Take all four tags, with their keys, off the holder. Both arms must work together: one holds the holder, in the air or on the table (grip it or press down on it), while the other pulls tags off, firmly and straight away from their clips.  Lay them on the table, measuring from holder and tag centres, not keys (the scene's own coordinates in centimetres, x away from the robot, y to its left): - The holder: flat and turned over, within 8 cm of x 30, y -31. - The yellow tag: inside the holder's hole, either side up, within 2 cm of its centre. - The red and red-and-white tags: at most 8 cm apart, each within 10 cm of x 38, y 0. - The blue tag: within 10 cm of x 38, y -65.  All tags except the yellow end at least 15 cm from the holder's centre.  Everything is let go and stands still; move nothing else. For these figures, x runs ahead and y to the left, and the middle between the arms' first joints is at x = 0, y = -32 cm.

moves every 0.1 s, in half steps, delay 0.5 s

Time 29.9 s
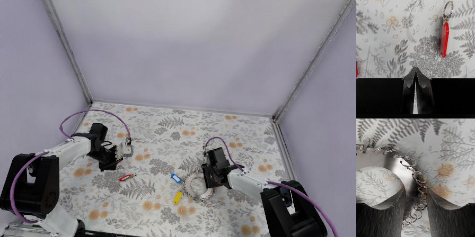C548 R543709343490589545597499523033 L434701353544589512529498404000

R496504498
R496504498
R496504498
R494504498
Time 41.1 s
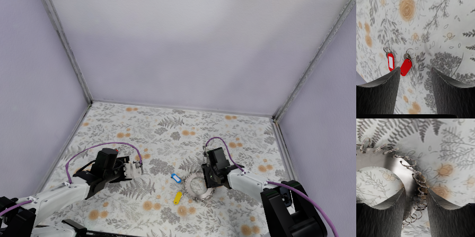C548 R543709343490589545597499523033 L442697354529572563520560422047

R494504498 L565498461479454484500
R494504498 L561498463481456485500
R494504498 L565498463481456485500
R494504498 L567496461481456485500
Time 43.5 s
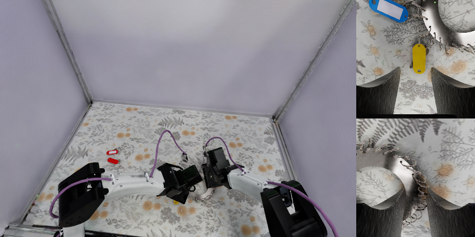C548 R543709343490589545597499523033 L504701326517590539591501458047

R494504498 L501526488
R494504498 L501522488
R494504498 L499520488
R494504498 L499518488
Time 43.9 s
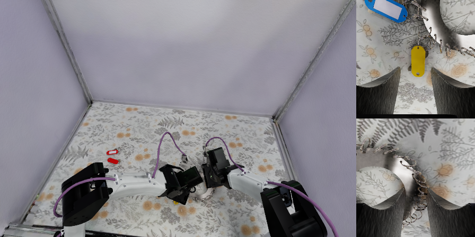C548 R543709343490589545597499523033 L504704326517591539591500460047

R494504498 L499514488
R494504498 L499512488
R494504498 L499510486
R494504498 L497510486
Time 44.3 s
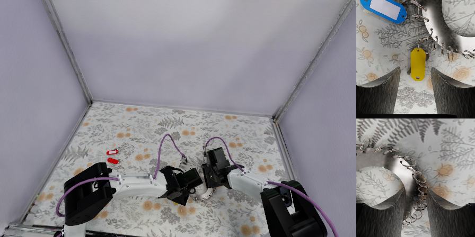C548 R543709343490589545597499523033 L504707326517591539592500460047

R494504498 L497508486
R494504498 L495508488
R494504498 L496506494
R494504498 L494504498
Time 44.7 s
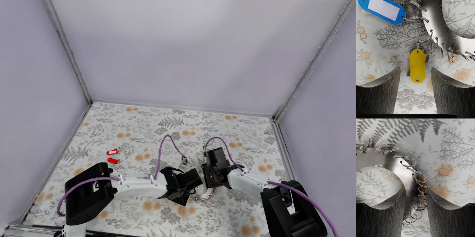C548 R543709343490589545597499523033 L505708326517591539592500460047

R494504498 L494502500
R494504498 L494500500
R494504498 L494500500
R494504498 L494500500
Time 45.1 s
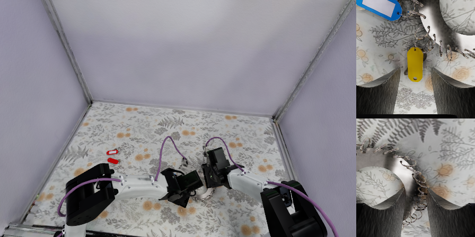C548 R543709343490589545597499523033 L505708325517591538591500459047

R494504498 L494500498
R494504498 L494500498
R494504498 L496500498
R494504498 L494500500
R494504498 L496500500
R494504498 L498498500500500500500
R494504498 L502494500
R494504498 L502494500500500498460
R494504498 L502494500500500498460
R494504498 L502494500500500498467
R494504498 L502494500500500498479
R494504498 L502494500500500498479
R494504498 L502494500500500498479
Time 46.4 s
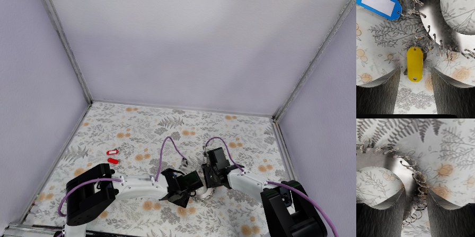C548 R543709343490589545597499523033 L505709324517591538592500460041

R494504498 L496494496
R494504498 L491492493
R494504498 L464488479
R494504498 L439486467
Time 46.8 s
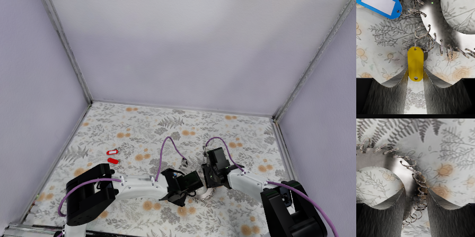C548 R543709343490589545597499523033 L505709324517591538592500460022

R494504498 L416478456
R496504500 L395474444497502508490
R504506504 L385474441495502516490
R515506509503506492490 L375466438494502521490
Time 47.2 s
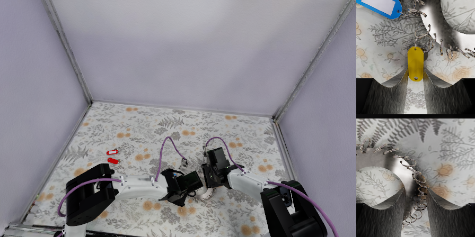C548 R543709343490589545597499523033 L505709324517591538592499460022

R509506507504504494490 L408444453
R504506506 L439442471
R502506506 L456448479
R502504504 L479470492
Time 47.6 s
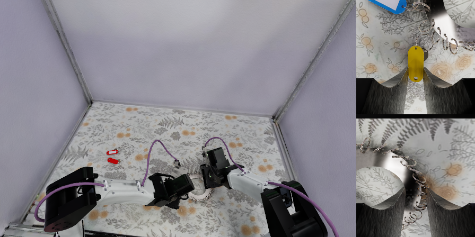C548 R540709342486589543597503525033 L497706320522589540592495460022

R500504504 L490490497
R500504504 L496498502
R500504504 L500498504
R500504504 L504496506
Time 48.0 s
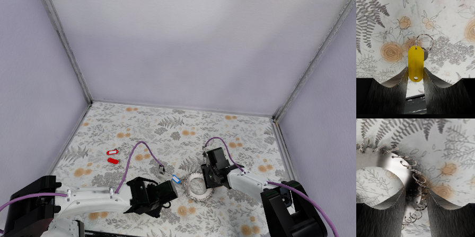C548 R542709342489589544597500524033 L482699311517591537591499459022

R500504504 L504496506
R500504504 L506496506
R498504504 L506496506
R498504504 L506496506
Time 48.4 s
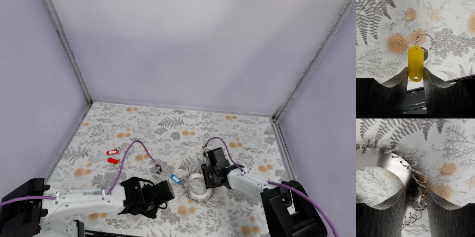C548 R542709342489589544597500524033 L479697310516592537591500459022

R498504504 L508496503
R498504504 L508496503
R498504504 L506496504
R498504504 L506496502
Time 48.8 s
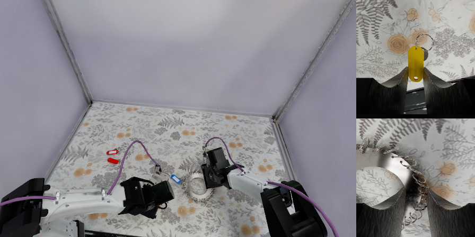C548 R542709342490589544597500524033 L479698310515591537592501460022

R496504504 L504496502
R496504504 L502498500
R496504504
R496504504
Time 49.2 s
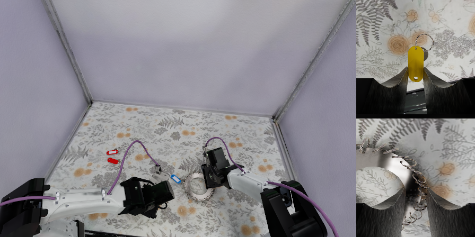C548 R542709342490589544597499524033 L479697310516591538592501460022

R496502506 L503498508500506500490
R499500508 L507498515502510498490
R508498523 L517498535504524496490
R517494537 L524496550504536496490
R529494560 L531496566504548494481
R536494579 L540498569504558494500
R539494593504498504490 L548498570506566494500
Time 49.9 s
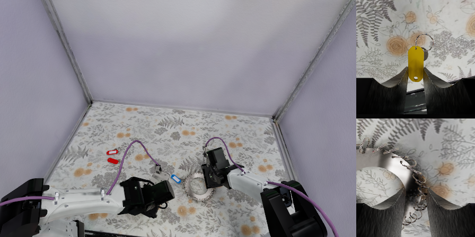C548 R543709343491589544597499523033 L480697311517591539591500459022

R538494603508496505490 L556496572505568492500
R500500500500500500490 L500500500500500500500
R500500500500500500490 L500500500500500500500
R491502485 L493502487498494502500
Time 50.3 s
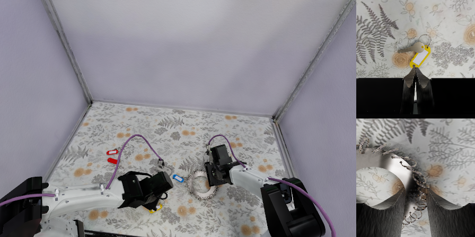C548 R547709345493591541598498521033 L481696318524589539586499449000

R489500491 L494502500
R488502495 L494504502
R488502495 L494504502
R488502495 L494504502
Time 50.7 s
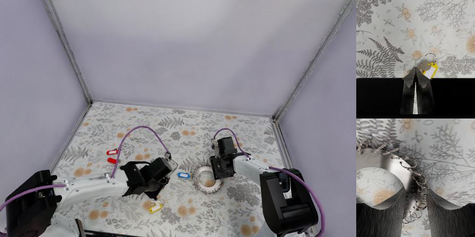C548 R554710351494592538598498519033 L484697326530588536577500436000

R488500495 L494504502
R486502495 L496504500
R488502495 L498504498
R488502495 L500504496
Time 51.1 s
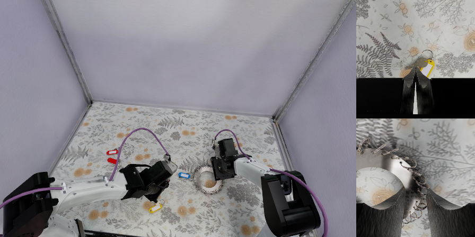C548 R554710350495592539598497518033 L484696325530588537577500436000

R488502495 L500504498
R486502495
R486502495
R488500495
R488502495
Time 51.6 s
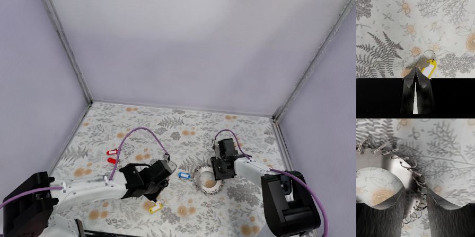C548 R554710350495592539598497518033 L483696325529588537578500437000

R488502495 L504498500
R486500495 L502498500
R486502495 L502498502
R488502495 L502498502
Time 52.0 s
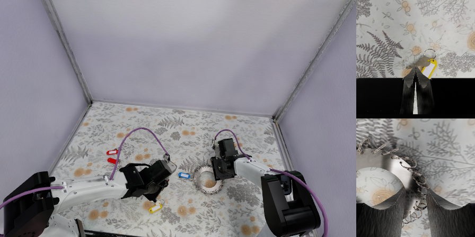C548 R554710350495592539598497518033 L483697325529589536577500436000

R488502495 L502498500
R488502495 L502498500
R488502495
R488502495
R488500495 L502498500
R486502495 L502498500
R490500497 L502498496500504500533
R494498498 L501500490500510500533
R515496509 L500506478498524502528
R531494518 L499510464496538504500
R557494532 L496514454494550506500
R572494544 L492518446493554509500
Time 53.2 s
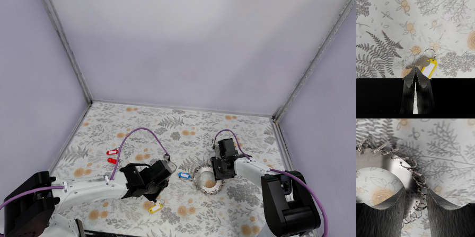C548 R554710350495592539598497518033 L483697325529589535577500436002

R554494548504494502490 L488518453495546508500
R500500500500500500490 L500500500500500500500
R500500500500500500490 L500500500500500500500
hold
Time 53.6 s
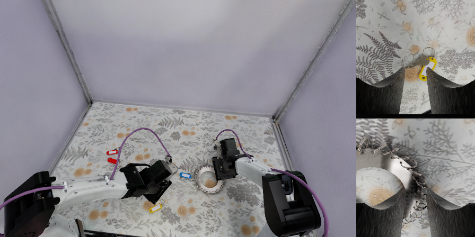C548 R557710350495592538598498517033 L483697324531589532572501430033

R494500500
R494500500
R494500500
R494500500
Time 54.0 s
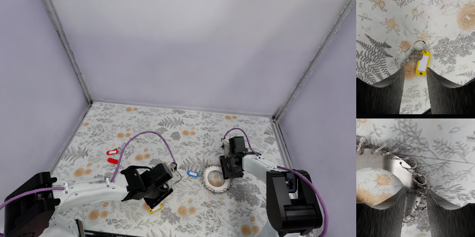C548 R564710350498593536599497514033 L484699320534591525559500420033

R494500500
R494500500
R494500500
R494500500
R494500500
R494500500
R494500500
R494500500
R494500500
R494500500
R494500500
R494500500
R494500500
R494500500
R494500500
R494500500
R494500500 L498504494500504502500
R494500500 L495508488498510502500
R494500500 L488518475496522506500
R494500500 L481526463495532508500
R494500500 L481526465495530508500
R494500500 L485528467494526506500
R494500500 L490528477496522502500
R494500500 L492524481496518502500
R494500500 L495526484498514500500
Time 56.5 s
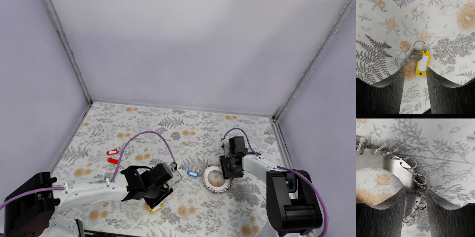C548 R564710350498593536599497514033 L484699319534591525558501418033

R494500500 L501524490498510498500
R494500500 L501526490498508498500
R494500500 L501528492498506498500
R494500500 L501530492498506498500
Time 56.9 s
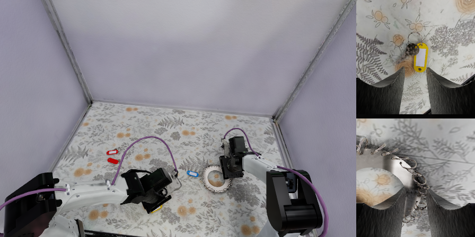C548 R564710350498593536599497514033 L481703316532593520549502413033

R494500500 L501530492498506500500
R494500500 L499528492496506500500
R494500500 L501524492498506500500
R494500500 L499518492
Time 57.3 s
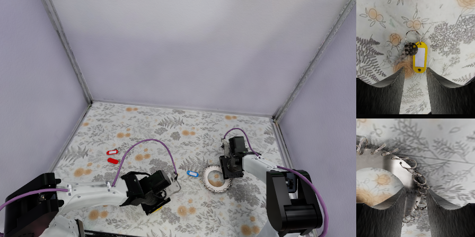C548 R564710350498593536599497514033 L481705315533592519547502412033

R494500500 L497516492
R494500500 L497514492
R494500500 L497514492
R494500500 L495514492496504500500
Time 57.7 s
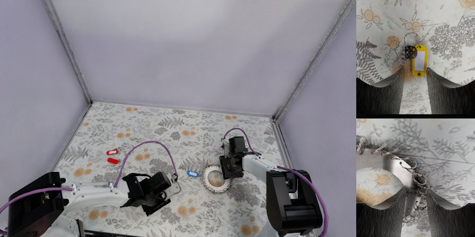C548 R564710350498593536599497514033 L481707315533592519547502412033

R494500500 L495512492
R494500500 L498508494
R494500500 L500504496
R494500500 L500504496
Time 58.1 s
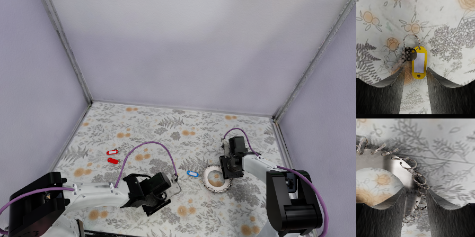C548 R564710350498593536599497514033 L481708315534592520547502412033

R494500500 L498504496
R494500500 L498504496
R494500500 L498504496
R494500500 L498504496
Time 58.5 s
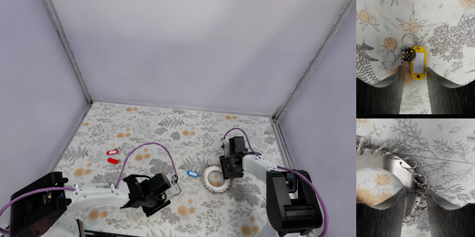C548 R564710350498593536599497514033 L481709315534592518545501411033

R494500500 L498504496
R494500500 L498504496
R494500500 L498504496
R494500500 L496504496
R494500500 L498504498
R494500500 L500502498
R494500500 L500502498498500502467
R494500500 L500502498498500502467
R494500500 L498502500500498504479
R494500500 L496502502500498504480
R494500500 L496502502500498504480
